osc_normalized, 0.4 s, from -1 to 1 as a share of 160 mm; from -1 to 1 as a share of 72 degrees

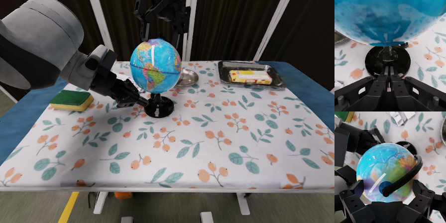R 467 24 209, -39 18 -90, 49 -79 -37, 85. L 432 90 33, 5 -78 -62, -100 -7 0, 1. Camera 96 -2 335, 69 2 -72, 2 -100 0

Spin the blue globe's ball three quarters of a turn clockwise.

[-0.007, 0.002, -0.015, -0.056, 0.027, -0.134, -1.00, -0.015, 0.010, -0.049, 0.001, 0.002, 0.001, 1.00]
